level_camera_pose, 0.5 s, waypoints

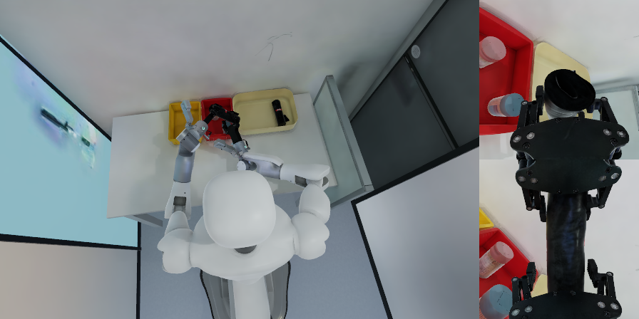R -70 1049 641, -37 -14 92, 60 -80 12, 68. L -129 996 658, 36 41 84, 61 -79 12, 48. Camera 1242, -1 93 38, 100 1 0
R483762410463486592560420512068 L468749414536541584561421512048

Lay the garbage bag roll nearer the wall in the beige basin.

R482761413463486592560421512027 L467749414536541584561421512006
